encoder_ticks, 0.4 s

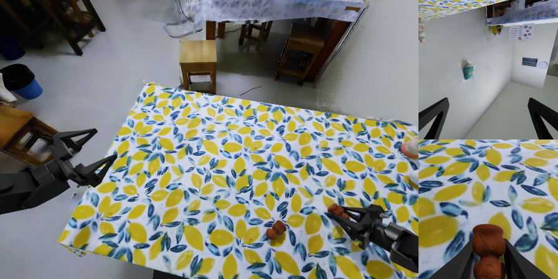R joints -5 65 77 -75 -47 4 -36, 327 -385 20, 64 52 -57, 63 -77 0, 36. L joints 54 -72 -116 97 -123 -1 -53, 449 300 234, 70 -72 -4, 72 69 4, 99. Torso joints 20. Base. Camera 219 24 646, 52 1 -86, 1 -100 0
1995,2785,2919,1198,1512,2090,1642,36,2660,1226,733,3151,646,2041,1440,99,20,0,0,2048

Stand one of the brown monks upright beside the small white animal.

1983,2818,2919,1172,1512,2125,1697,0,2660,1226,733,3151,646,2041,1440,100,20,0,0,2048
